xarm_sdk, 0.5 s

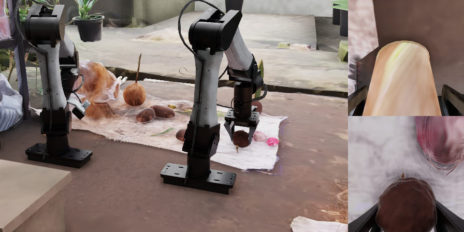R 278 -295 27, 12 -2 -99, -8 -100 1, 56. L 173 360 46, -17 36 -92, -91 -42 1, 83. Camera -894 -436 524, 90 29 -34, 31 -95 1
right.set_servo_cartesian([278.4, -295.0, 27.0, 179.5, -7.0, -4.4])
right.set_gripper_position(489)
left.set_servo_cartesian([172.9, 360.4, 46.2, 179.5, 23.5, -65.3])
left.set_gripper_position(720)

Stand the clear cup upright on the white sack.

right.set_servo_cartesian([280.5, -294.4, 25.5, 179.8, -7.5, -4.0])
right.set_gripper_position(268)
left.set_servo_cartesian([174.8, 362.8, 43.4, 179.5, 23.7, -65.4])
left.set_gripper_position(710)
